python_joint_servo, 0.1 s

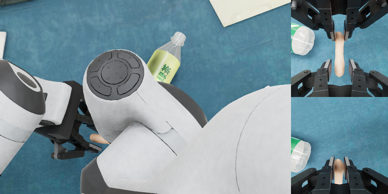R joints 20 8 19 -147 -6 154 102, 344 41 71, -1 0 -100, -98 22 1, 16. L joints -20 7 11 -151 -59 136 103, 359 103 63, -15 -55 -82, -97 26 0, 30. Camera 156 14 838, 34 -2 -94, -5 -100 0
right.servo_j([0.358, 0.142, 0.327, -2.563, -0.097, 2.693, 1.776])
right.gripper.move(0.016)
left.servo_j([-0.341, 0.119, 0.186, -2.641, -1.025, 2.379, 1.791])
left.gripper.move(0.030)

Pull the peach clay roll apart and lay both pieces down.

right.servo_j([0.356, 0.139, 0.328, -2.566, -0.094, 2.693, 1.771])
right.gripper.move(0.000)
left.servo_j([-0.349, 0.118, 0.182, -2.641, -1.028, 2.385, 1.775])
